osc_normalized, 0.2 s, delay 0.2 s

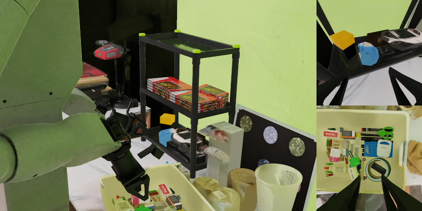R 253 -157 152, 41 -6 -91, -16 -99 0, 46. L 562 322 97, 85 -34 -39, -36 -93 3, 83. Camera -230 -984 743, 51 79 -34, 84 -55 0

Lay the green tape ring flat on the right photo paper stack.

[0.001, 0.030, -0.124, 0.009, 0.031, -0.013, 0.33, -0.135, 0.011, 0.101, -0.015, -0.038, -0.009, -0.75]
